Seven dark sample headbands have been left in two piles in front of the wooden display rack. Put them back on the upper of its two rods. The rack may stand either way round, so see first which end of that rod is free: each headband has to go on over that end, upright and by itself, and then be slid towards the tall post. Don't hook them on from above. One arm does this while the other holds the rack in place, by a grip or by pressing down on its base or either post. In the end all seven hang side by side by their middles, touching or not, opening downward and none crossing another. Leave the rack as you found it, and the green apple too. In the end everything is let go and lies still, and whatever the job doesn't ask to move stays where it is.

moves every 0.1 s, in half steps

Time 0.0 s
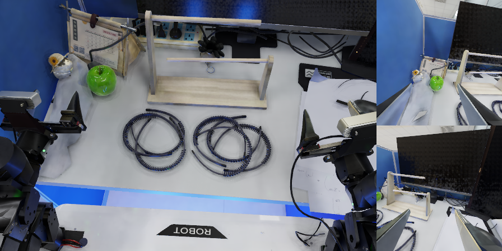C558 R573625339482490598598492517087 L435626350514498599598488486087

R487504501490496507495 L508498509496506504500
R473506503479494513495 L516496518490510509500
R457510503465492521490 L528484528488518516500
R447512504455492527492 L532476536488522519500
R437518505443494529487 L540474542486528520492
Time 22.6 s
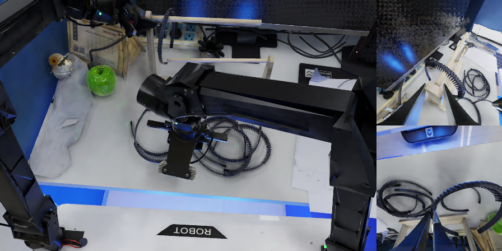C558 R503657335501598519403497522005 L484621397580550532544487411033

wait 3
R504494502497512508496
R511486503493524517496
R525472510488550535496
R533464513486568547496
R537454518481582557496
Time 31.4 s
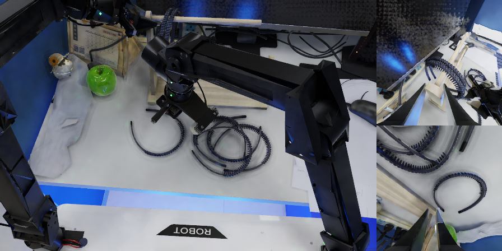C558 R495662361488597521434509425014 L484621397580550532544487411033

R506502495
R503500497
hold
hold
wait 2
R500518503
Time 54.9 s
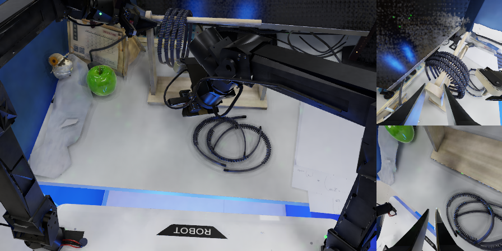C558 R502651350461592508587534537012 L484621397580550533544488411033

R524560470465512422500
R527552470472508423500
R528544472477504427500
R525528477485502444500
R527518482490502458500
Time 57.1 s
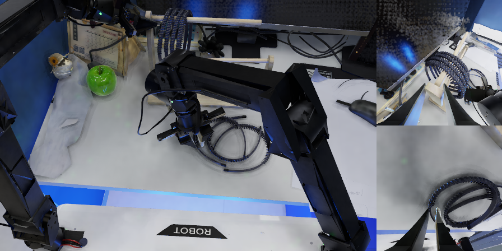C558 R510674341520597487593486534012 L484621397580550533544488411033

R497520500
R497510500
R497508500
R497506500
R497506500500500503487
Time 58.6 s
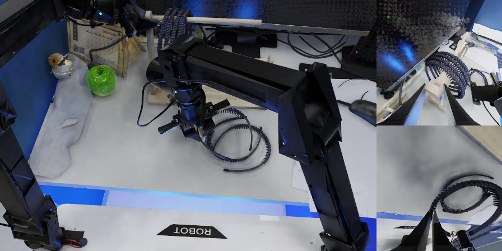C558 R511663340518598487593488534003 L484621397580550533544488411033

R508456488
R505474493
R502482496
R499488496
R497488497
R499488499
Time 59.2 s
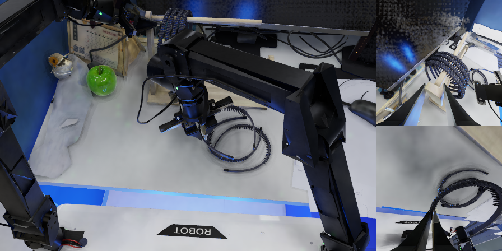C558 R512658339518597487593487535003 L484621397580550533544488411033

R499488499
R499490499
R499494499
hold
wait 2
R507490502501506513497
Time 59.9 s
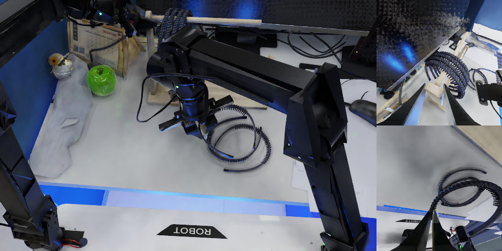C558 R512657339518598487593488534003 L484621397580550533544488411033

R514480504501514526497
R525460513507524547497
R531450520511532563497
R535438525519532575497
R535434527525530582497
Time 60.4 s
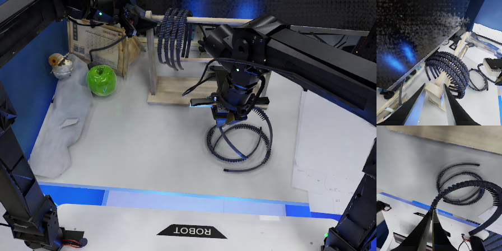C558 R522645340473596496595527512003 L484621397580550533544488411033

R538424530536524586497
R542416535546520588497
R546406537559512584497
R550400538571506579497
R552398537577494562497
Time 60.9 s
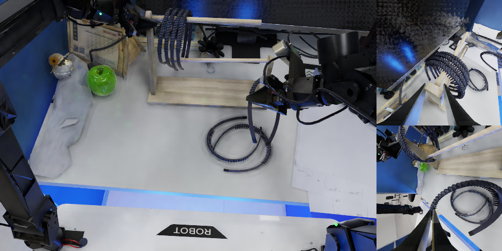C558 R534628345427560532567573516003 L484621397580550533544488411033

R552398534582488547497
R549406537583484530497
R547412541581484519497
R541426552569484511497
R535442560558486507497
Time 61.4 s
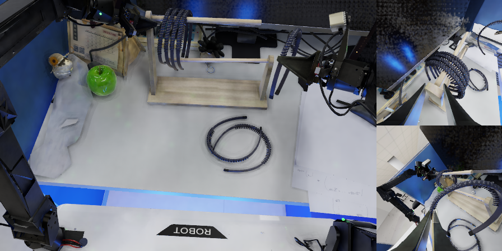C558 R547609355414516548546565560003 L484621397580550533544488411033

R524458583545490502497
R517464603540492499497
R504476612531490499497
R493488609526488499497
R466512560518484500497
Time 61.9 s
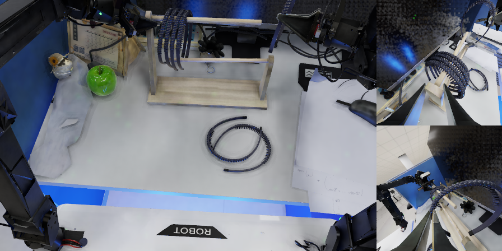C558 R550603379410503544539549578003 L484621397580550533544488411033

R445534514513484499497
R443546487509488498497
R453556486507496499497
R459558491509500498497
R456556493509502498497
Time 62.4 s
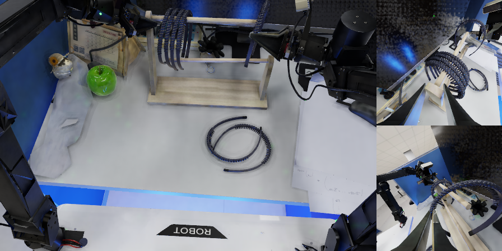C558 R537614378407502535532547582003 L484621397580550533544488411033

R445548496520494495497
R435546499529488493497
R417536507533488492497
R405524510532492493497
R399512516529496493497
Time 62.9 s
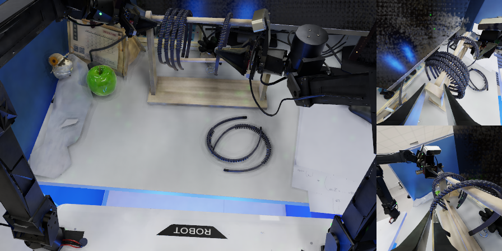C558 R517625377404502527526532591003 L484621397580550533544488411033

R401508519524498494497
R421512520522500494497
R440516516519502497497
R464518514519504497497
R477514513519504497497
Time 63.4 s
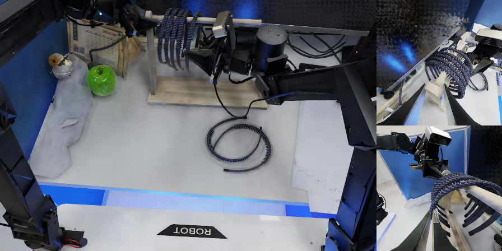C558 R501628380403503526526519595003 L484621397580550533544488411033

R490506509516504499497
R495502507510502499497
R498500504507502502497
hold
hold
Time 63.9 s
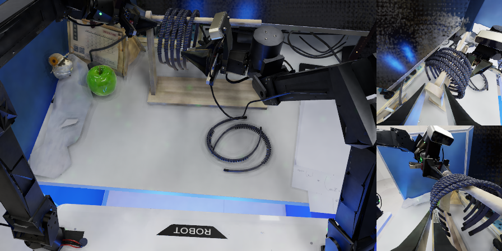C558 R500629380404502527527515595003 L484621397580550533544488411033

hold
hold
hold
hold
hold
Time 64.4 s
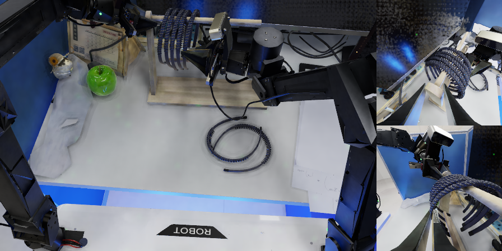C558 R500629380404501527527514595003 L484621397580550533544488411033

hold
R500500500499500499514
R500502500499500499511
R520502495499500499508
R540498488
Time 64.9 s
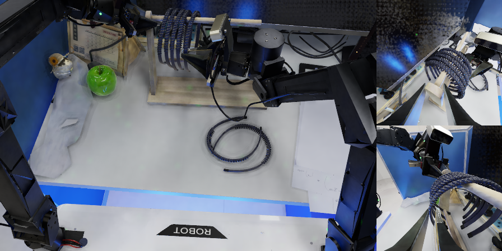C558 R500630380404502527527515595013 L484621397580550533544488411033

R542490454
R531482424
R518484398506498497500
R517490390506500492500
R523504412504506480500
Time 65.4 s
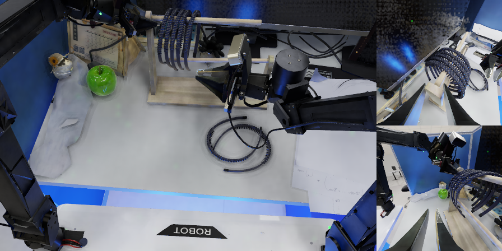C558 R509627360404505528529513595013 L484621397580550533544488411033

R528518438502512469500
R530534462499514460500
R530542470500512457500
R531546475498508453500
R531544475497502452500
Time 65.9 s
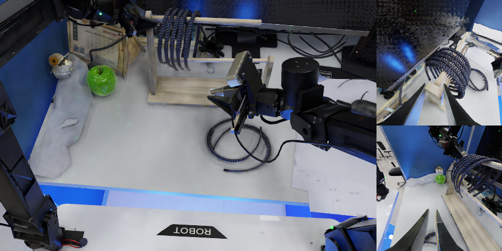C558 R515633352413533537539501592013 L484621397580550533544488411033

R531542475499496448500
R533542473499494445500
R534544469499486439500
R539544468498480435500
R543548464495470429500
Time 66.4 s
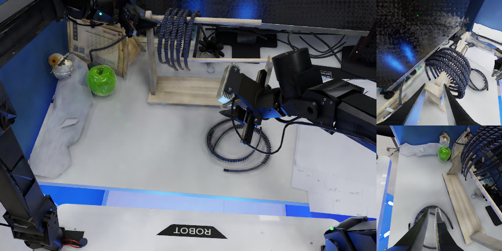C558 R522640347430564532530486594013 L484621397580550533544488411033

R546552459491464424500
R551554455489450419500
R555554453485440417500
R555550453480434421500
R555544453476432428500
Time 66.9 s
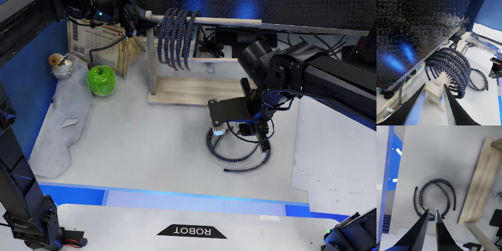C558 R532653339478598505478491597013 L484621397580550533544488411033

R546534459476442443500
R539526465476450455500
R528514475482466471500
R520508480485476481500
R514500485491488490500
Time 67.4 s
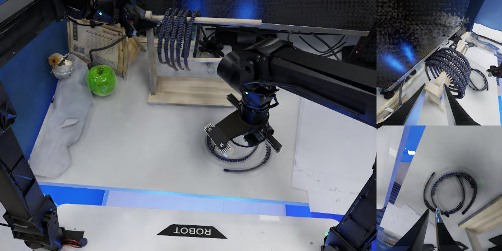C558 R538658335505599491450511586013 L484621397580550533544488411033

R508498488495494494500
R506498489495498497500
R506498489
R506498489
R506498489
